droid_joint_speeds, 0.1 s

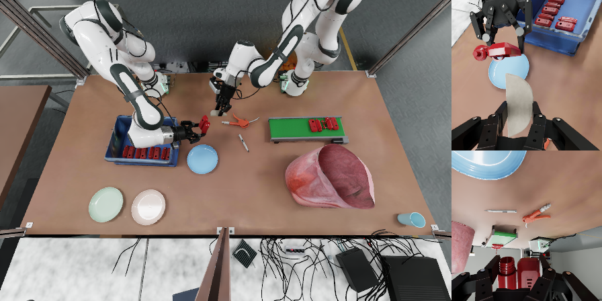R joints -3 20 26 -116 58 112 50, 445 -123 233, -41 76 -50, -88 -48 -1, 64. L joints -35 4 -23 -129 28 162 -15, 351 -27 265, 36 -38 -85, -89 -43 -19, 40. Camera 869 24 1056, -34 -1 -94, 0 100 -2

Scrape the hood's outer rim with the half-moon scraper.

[0.00, 0.00, 0.00, 0.00, 0.00, 0.00, 0.00, 0.73, 0.04, 0.07, 0.17, -0.04, 0.11, -0.29, -1.46, 1.00]
